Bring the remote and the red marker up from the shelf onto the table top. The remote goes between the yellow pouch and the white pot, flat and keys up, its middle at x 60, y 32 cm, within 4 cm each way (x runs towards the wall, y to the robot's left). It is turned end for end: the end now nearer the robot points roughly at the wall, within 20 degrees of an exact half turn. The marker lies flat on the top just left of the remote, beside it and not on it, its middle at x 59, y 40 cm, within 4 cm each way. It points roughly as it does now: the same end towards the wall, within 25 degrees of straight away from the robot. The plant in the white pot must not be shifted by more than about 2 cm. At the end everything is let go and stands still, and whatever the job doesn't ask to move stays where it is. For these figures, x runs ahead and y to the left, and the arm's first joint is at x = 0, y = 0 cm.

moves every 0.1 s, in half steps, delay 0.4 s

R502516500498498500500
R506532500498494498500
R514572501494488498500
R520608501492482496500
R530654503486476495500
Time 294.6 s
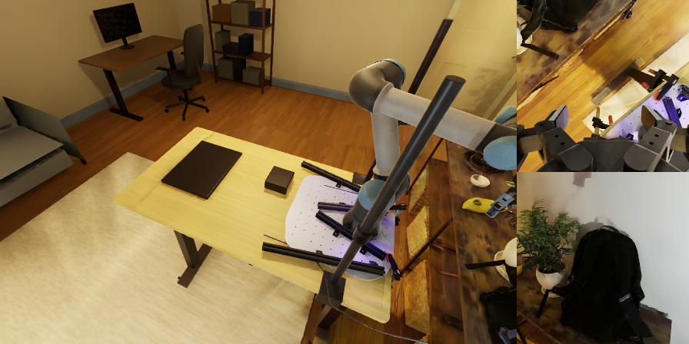C543 R680650364497600500408498461085

R536688504484470495500
R540714506482468495500
R542728506480464495500
R544736508480464495500
R542740508478462495500
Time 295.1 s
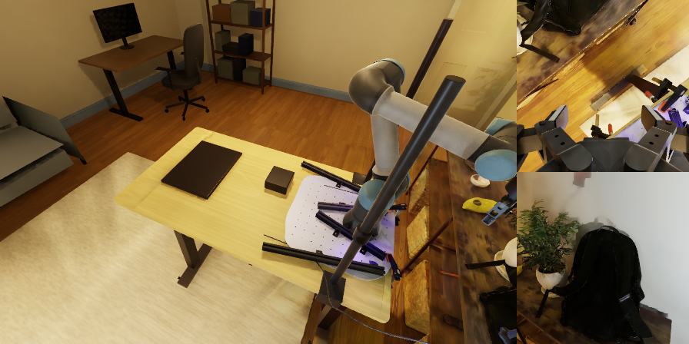C543 R684664363500600495411498454085

R542740510478462495500
R540740510478462497500
R540738510476462497500
R538738510476462499500
R540738512476464499500
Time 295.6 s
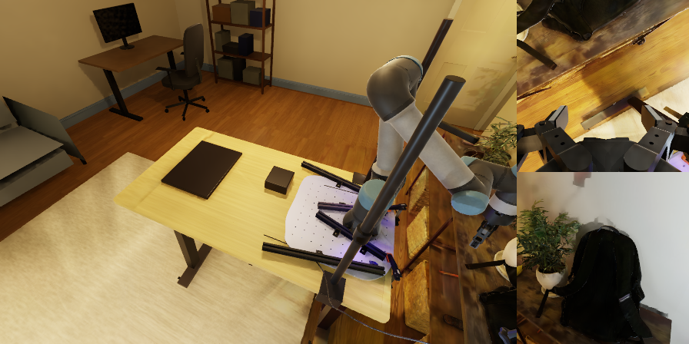C543 R692698363505599485421494439085

R540738512476466501500
R540738510476466501500
R540738508476464501500
R538736496472460497500
R535732483468456493500
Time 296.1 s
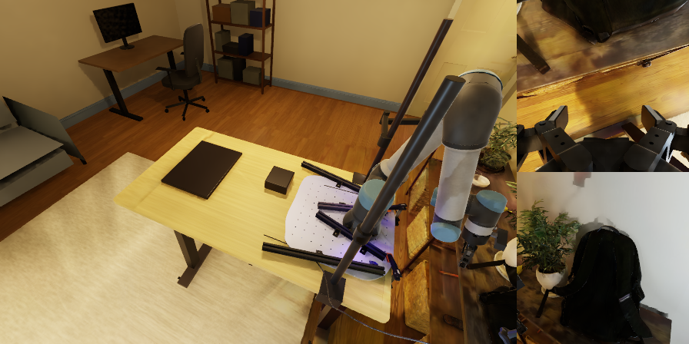C543 R699734363511596474434487426085

R525724473467458487500
R517716467467462479500
R509706468471472473500
R503696472475480467500
R507688474482492461500
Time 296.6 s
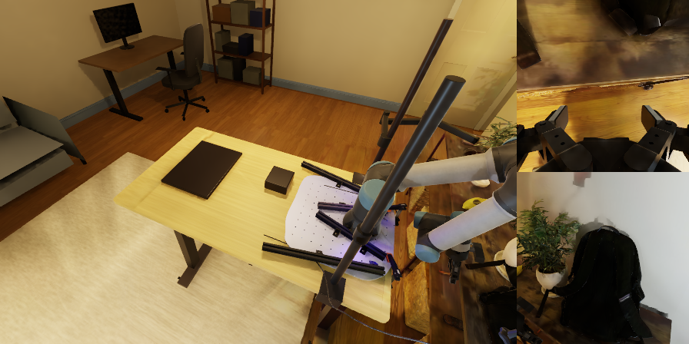C543 R707769361519591463450477417085

R513684475488500457500
R529666467496506458500
R544650460502512458500
R569624441512516460500
R591604426518520461500
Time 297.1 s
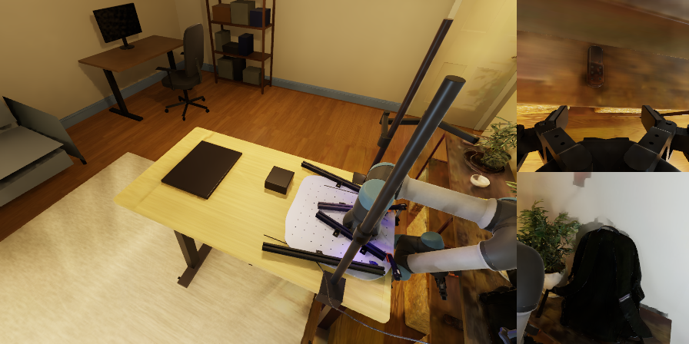C543 R710796356536582455456473415085

R602578418523520467500
R608560414525520473500
R591544428521516481500
R575534441517512487500
R550522460510508492500
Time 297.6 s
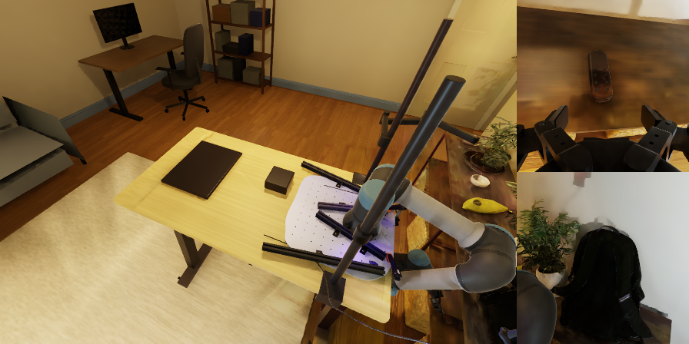C543 R720819347552572454444487418085

R531512475506504496500
R517506487
R508502492
R504500496
hold
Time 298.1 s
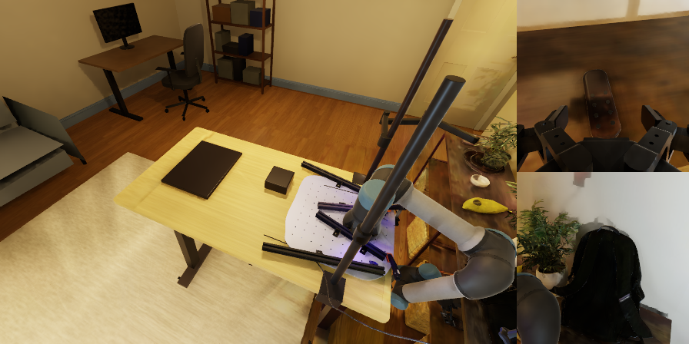C543 R731824338554571456438499421085

hold
hold
hold
hold
hold
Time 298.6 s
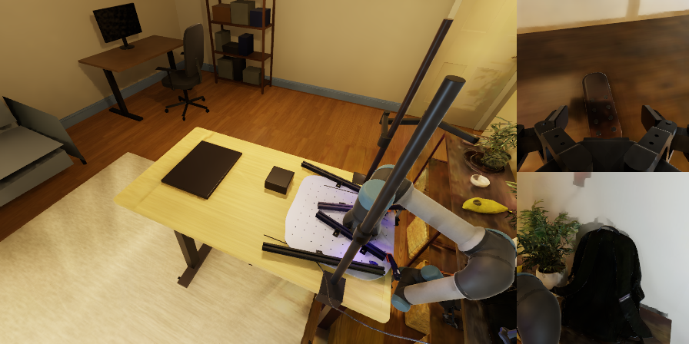C543 R732825337554572457438500422085

hold
R498502500500496500500
R500504500500492500500
R504510498500482500500
R506516496500474500500
R514528495500468500500
R520540491500466500500
R524544489500472500500
R524546489500480500500
R520538491500488500500
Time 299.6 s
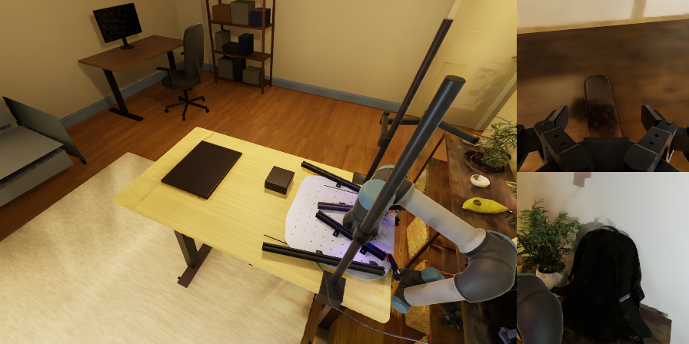C543 R733825336557572460443500418085

R516532495500492502500
R510524498
R504518500
R500514502
R498510504
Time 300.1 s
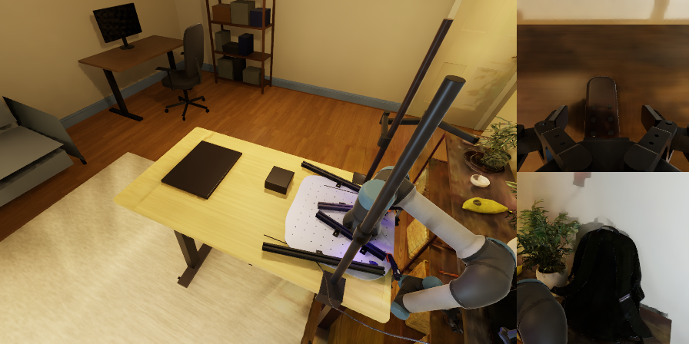C543 R738830334562571468454500411085

R498508506
R496508506
R496508506
R496508506
R496508506
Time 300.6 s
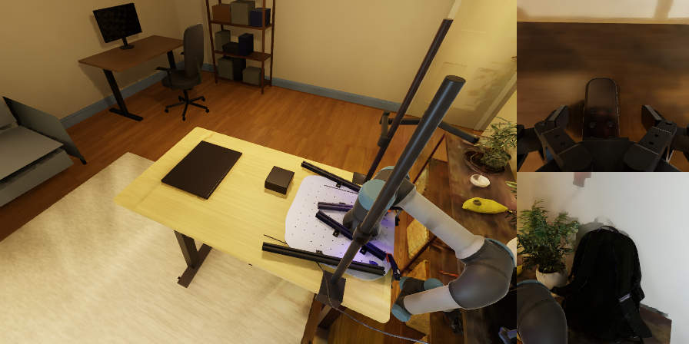C543 R739832333562572468455500411085

R496508506
R498506506
R498506504
R500504502
R500502502
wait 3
R500500502500500500460
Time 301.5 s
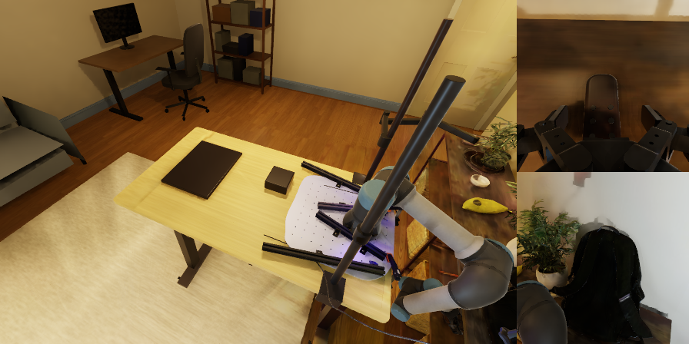C543 R738833334562572469455500411085

R500500502500500500460
R500500502500500500460
R500498500
R500498500500500500460
R500498500500500500460
R500498500500500500460
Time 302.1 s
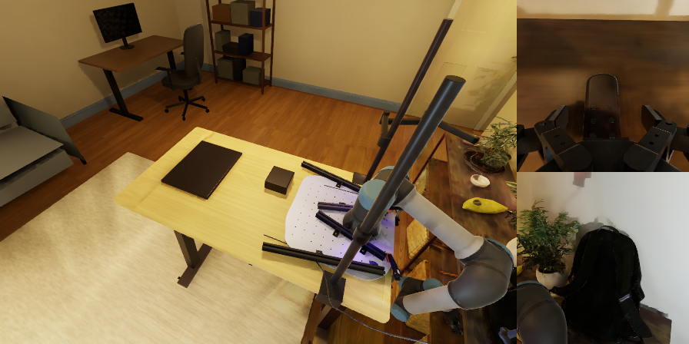C543 R738833334562572469455500410078

R500498500500500500460
R502498500500500500460
R502500500500500500460
R502500500500500500460
R502500500500500500460
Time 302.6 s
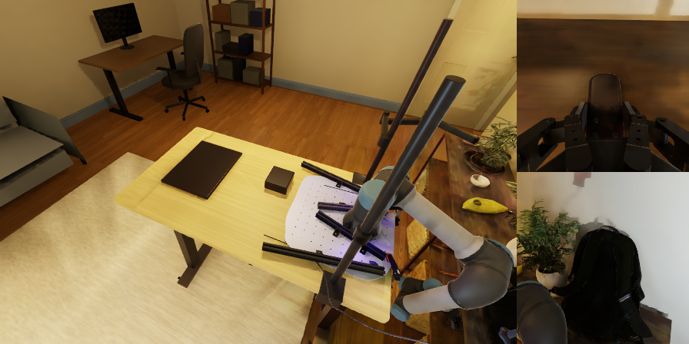C543 R738833334562572469455500410041

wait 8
R498488506
R493476514498496502490
R482460547494484506490
R475446579490472510490
R465442621483456515490
R459442654479444519490
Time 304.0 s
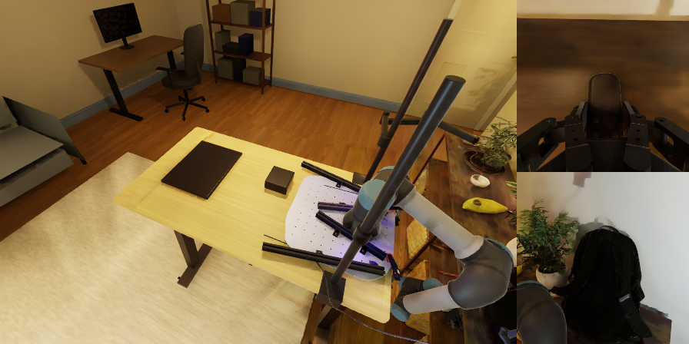C543 R738832335562572469456500410041

R456452680477430523490
R456460694477422527490
R460470700477410529490
R461476703479402529490
R466470689481396527490
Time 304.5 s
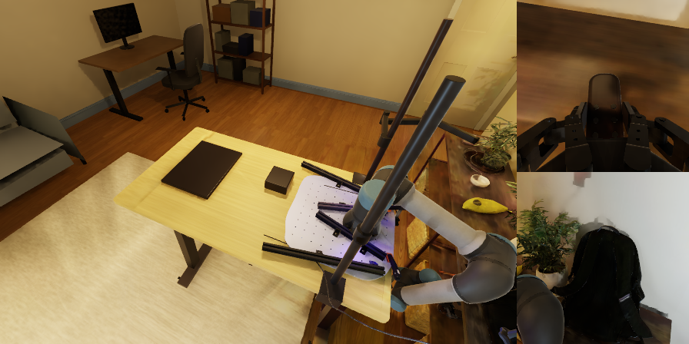C543 R734827349562574475471492405041

R469464677485394525490
R469438657493398520490
R470414641499404514490
R469378619508418510490
R470348603514430507490
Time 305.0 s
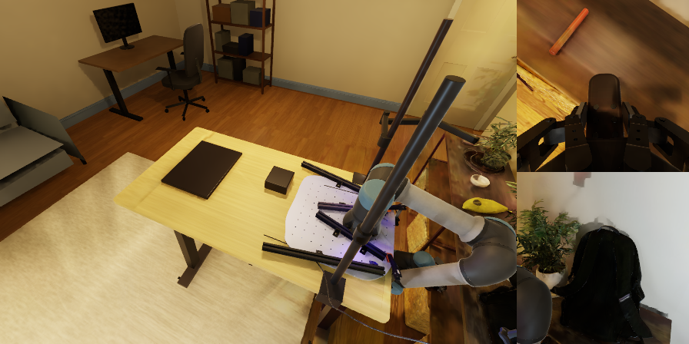C543 R727822378557582495519480404041

R470324587518444503490
R473308573522456501490
R479296561522464499490
R484292553524470497490
R498288544524472495490
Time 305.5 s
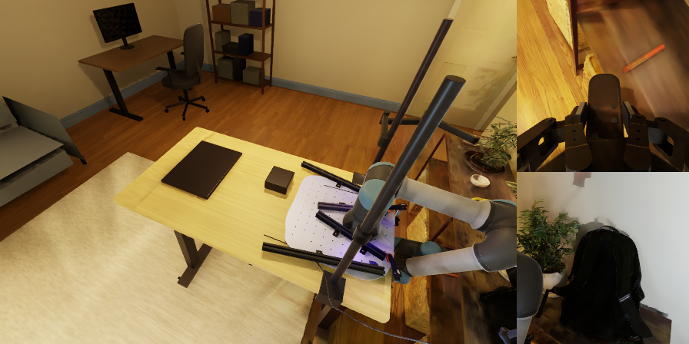C543 R723809399546586520563484424041

R512288537524474493490
R537308524522476493490
R557330514522478493490
R592366500520480493490
R621394487522480495490
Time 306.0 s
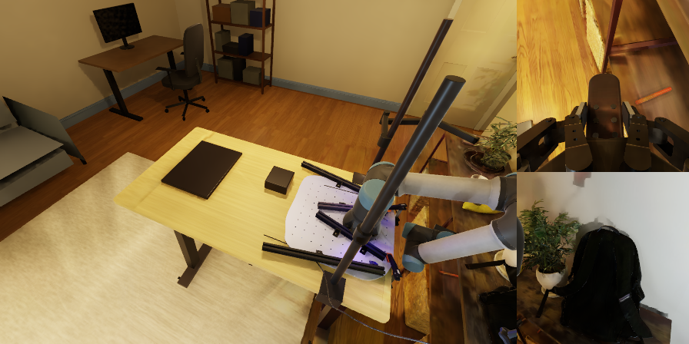C543 R720776409540582541578493437041

R635434480520484497490
R641462474518486497490
R615488477512490499490
R591508482508492498490
R559512486506496498490
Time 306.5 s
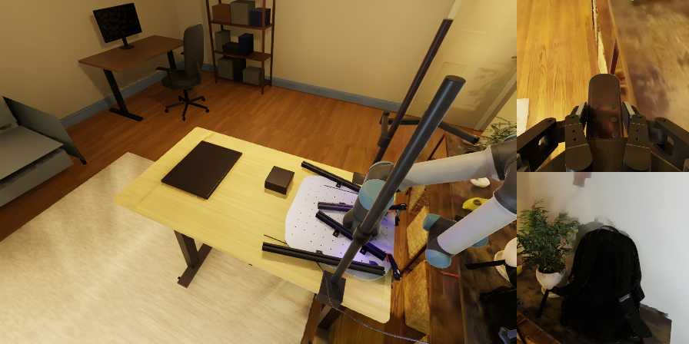C543 R732755410537575554584498446041

R534512493
R518506497
R508504498
R504502498
hold
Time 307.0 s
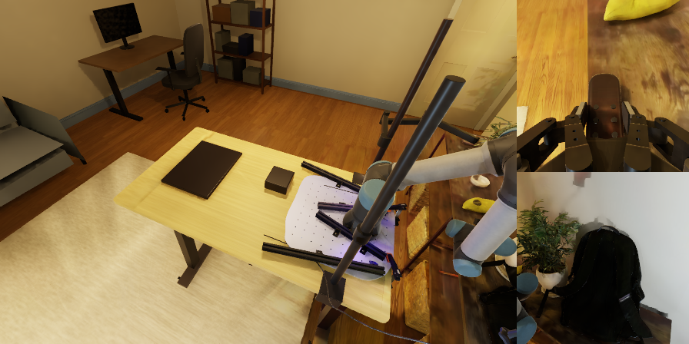C543 R746755407535572560586500449041

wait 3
R502504498
R502506498
R502506498
R502508498
R502508498
R500508498
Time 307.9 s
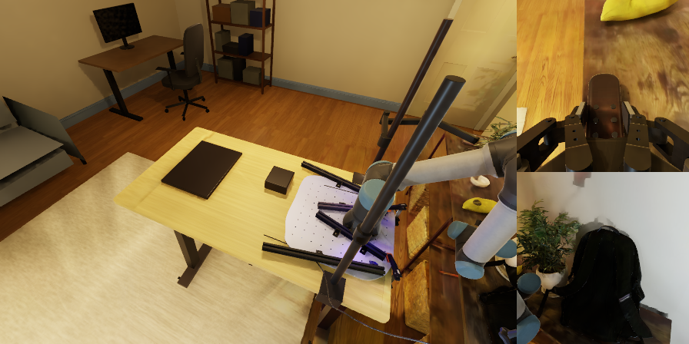C543 R747755407535571561586500450041

R500508498
R500500500
hold
R498498500
hold
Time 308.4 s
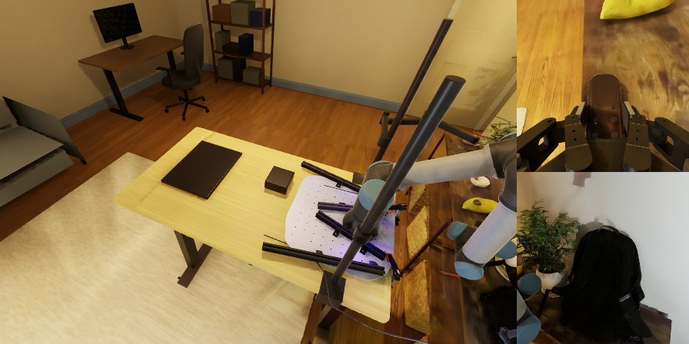C543 R748756407535571561586500450041

R498498500500500500525
R498498500500500500525
R498498500500500500525
R498498500500500500525
R498498500500500500525
R500498500500500500514
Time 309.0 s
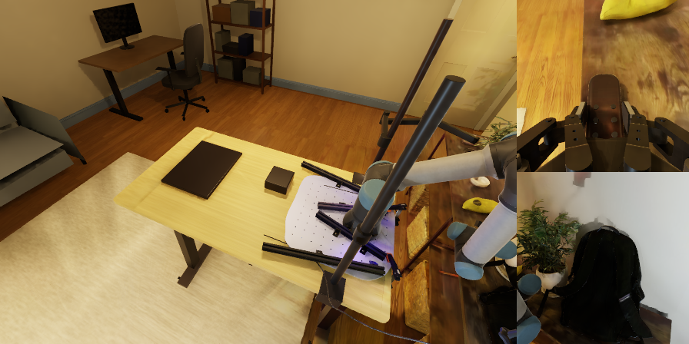C543 R748756407535571561586500450041

hold
hold
hold
hold
hold
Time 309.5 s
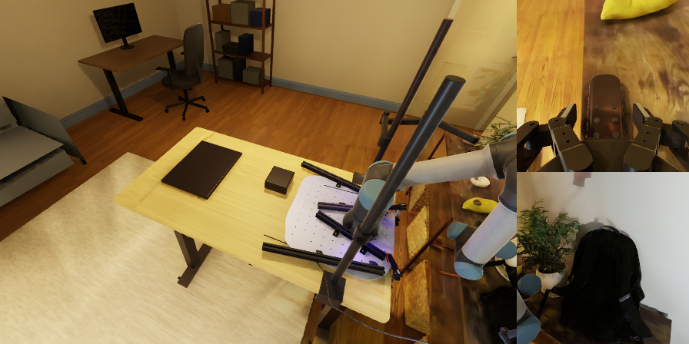C543 R748756407535571561586500450067

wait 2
R500496500492502500500
R502494500486504499500
R502492502470508499500
R504490504456510498500
R506488506444510502500
R506488508436510507500
R506490508433508517500
R506492508433508527500
R506496510436506539500
R506500510438504547500
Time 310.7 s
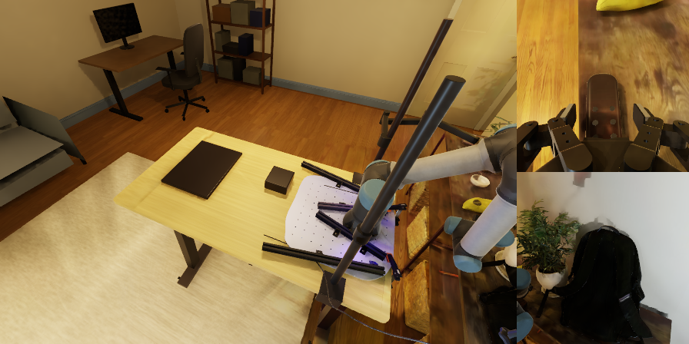C543 R748755408537582544584490447067

R504504510442502554500
R504508510444502556500
R504510508448502554500
R504512508450500552500
R502512508460500542500
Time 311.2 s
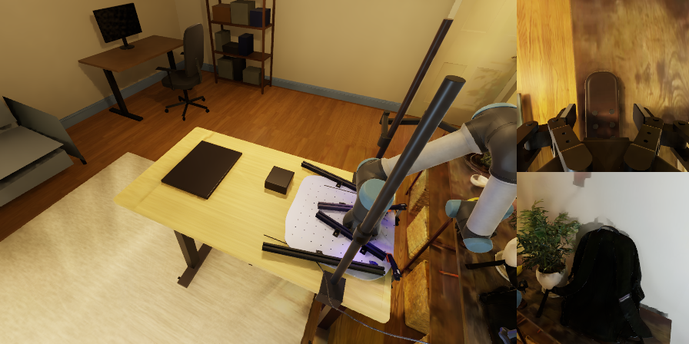C543 R749755409524596516585488448067

R502514506467500535500
R500512506479500523500
R498512504487500513500
R498510502492500508500
R498510502
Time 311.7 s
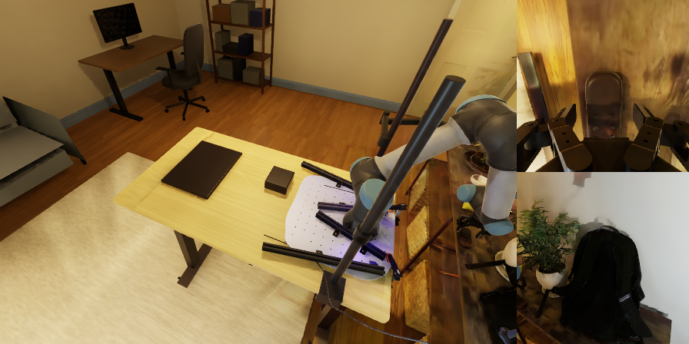C543 R750756410495599488586498450067

R498508502
R498508502
R498508502
R498508502
R498508502
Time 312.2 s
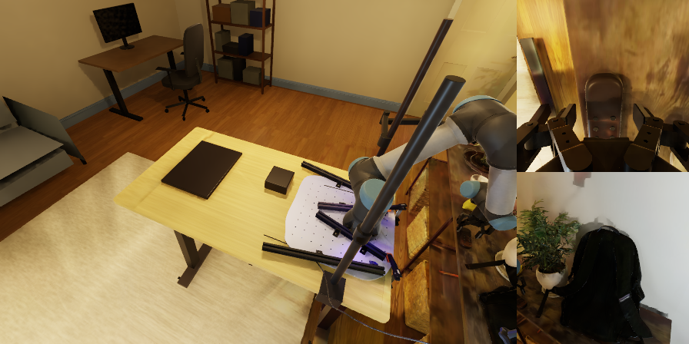C543 R750757410490598482586500449067

R498506500
R498506500
hold
hold
hold
hold
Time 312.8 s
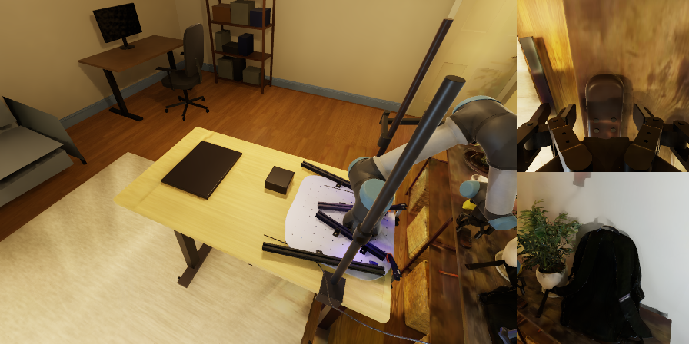C543 R750757410489598482586500449067

hold
R500502502
R502504502
R502508504
R504510504
R502508504
R502506502
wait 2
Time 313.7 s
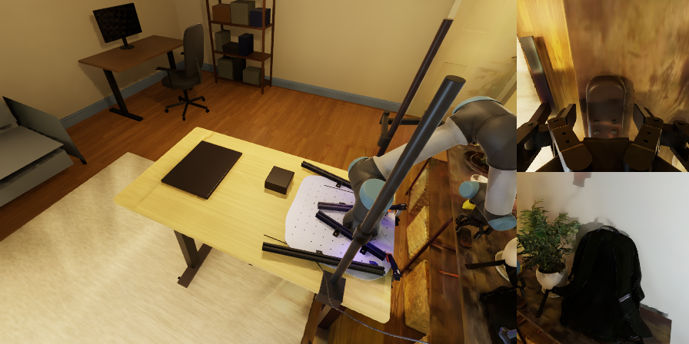C543 R749758411489598482586500450067

hold
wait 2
R502496502500500500460
R500494502500500500460
R500494502500500500460
R500494500
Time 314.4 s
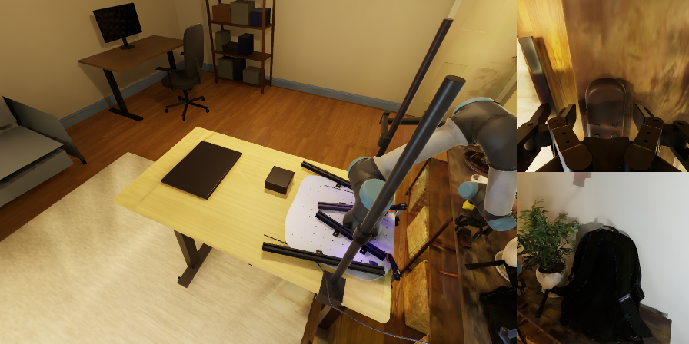C543 R750759411489598482586500450067

R500494500500500500460
R500494500500500500460
R500494500500500500460
R500496500500500500460
R500496500500500498460
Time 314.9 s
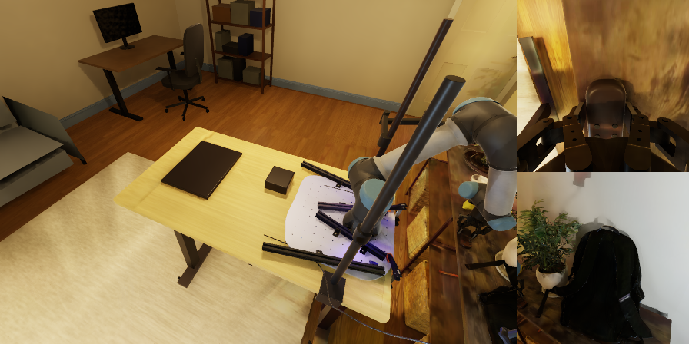C543 R750759411489598482586500450041

hold
hold
hold
hold
hold
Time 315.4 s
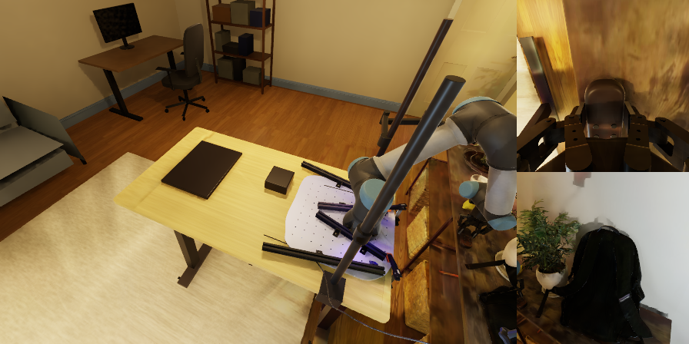C543 R750758411489598482586500450041

hold
hold
hold
R496494498502494502490
R492486496502486502490
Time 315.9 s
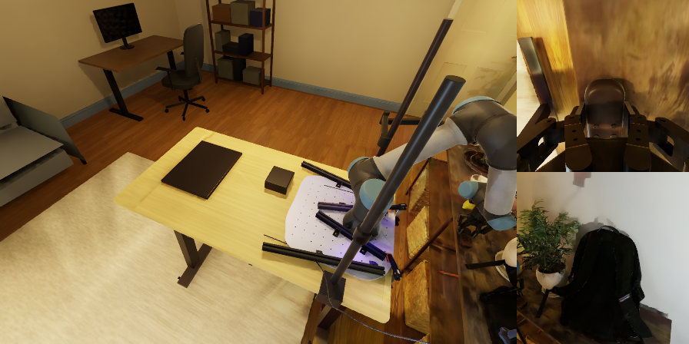C543 R750758411490598482586500450041

R486484491504470500490
R483482487506454498490
R482484489508440496490
R486484491510430496490
R498480500508422496490
R510478506508418496490
R527472517506410498490
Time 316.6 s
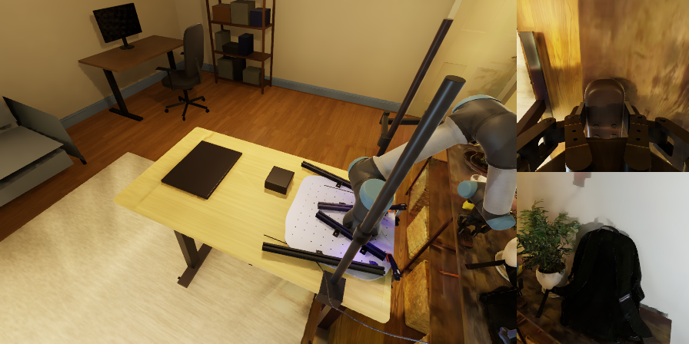C543 R748756410492598483593500462041

R543470524504404498490
R553474528502398498490
R559478528502396498490
R563488525500394496490
R563498521498394496490
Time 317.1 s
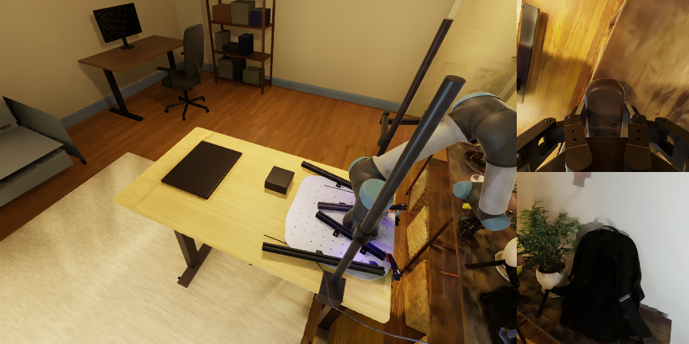C543 R749754411500599485600500499041

R563512519496396494490
R563520517492396494490
R561528515492404494490
R560530513490412496490
R548534510492432498490
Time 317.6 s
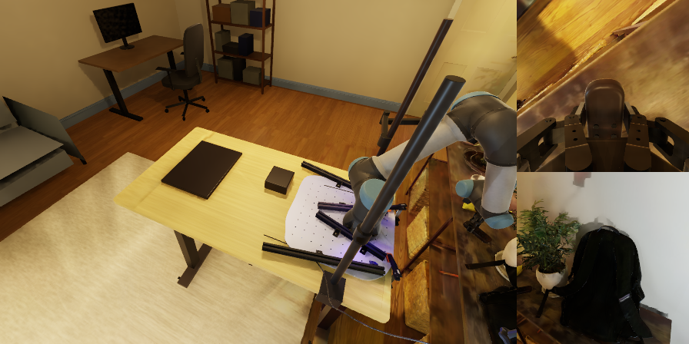C543 R758751415510599489583498556041

R538536508492448498490
R526530505494466498490
R516522505496480500490
R508516504498490500490
R504510502
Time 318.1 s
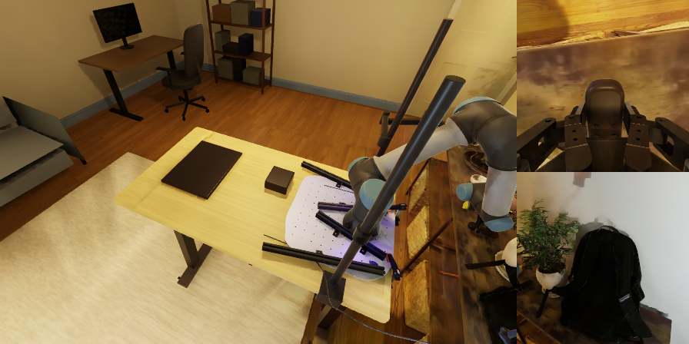C543 R766754416517598491551499586041

R502508502
R502508502
R500508502
R500508502
R500508502
